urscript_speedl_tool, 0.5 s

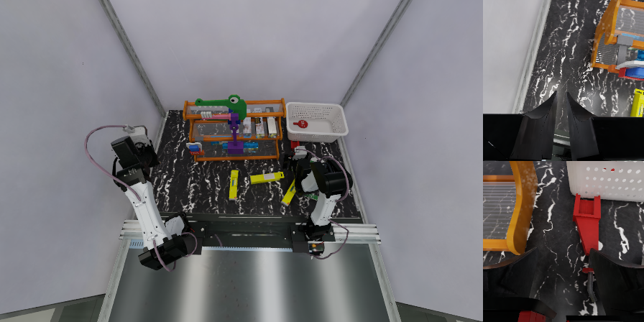R 275 940 546, -6 28 96, 100 -2 7, 78. L -374 678 409, -16 57 81, 98 0 20, 14. Camera 975, -1 87 49, 100 1 0

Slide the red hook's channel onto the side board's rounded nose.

speedl(in_tool([-0.002, 0.002, 0.005, -0.03, 0.01, 0.02]), a=5) # right
rq_move(21) # right
speedl(in_tool([0.000, 0.000, 0.000, 0.00, 0.00, 0.00]), a=5) # left
rq_move(213) # left
